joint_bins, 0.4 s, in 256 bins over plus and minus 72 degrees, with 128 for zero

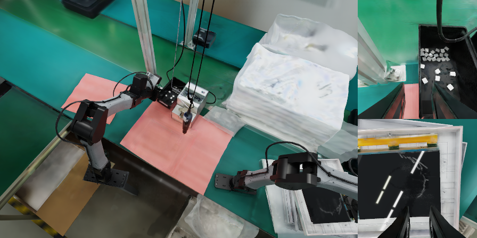R joints -100 99 98 -73 -6 -19, -91 -681 199, 2 -30 -96, -100 -6 -1, 25. L joints -15 107 66 4 10 4, 463 100 104, 66 -46 -60, -54 -84 5, 34. Camera -160 -35 974, 46 1 -89, 6 -100 2

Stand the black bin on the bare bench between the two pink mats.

128 129 129 127 128 128 66 128 128 128 128 128 128 90
